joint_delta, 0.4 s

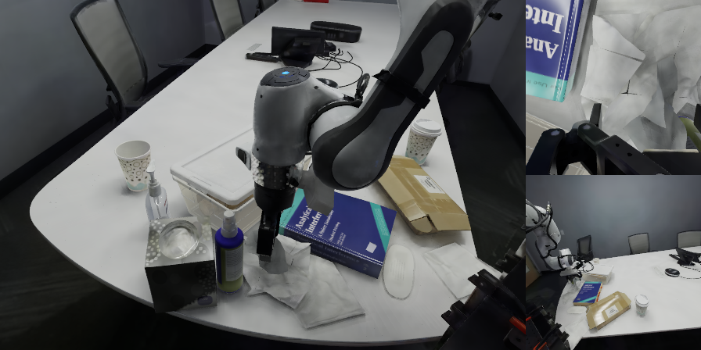R joints 0 50 21 -112 -42 155 11, 524 240 71, 0 0 -100, -65 76 0, 85. Camera 170 568 589, 62 -52 -59, -62 -78 5

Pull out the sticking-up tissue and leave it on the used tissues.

R437387573437556441458499
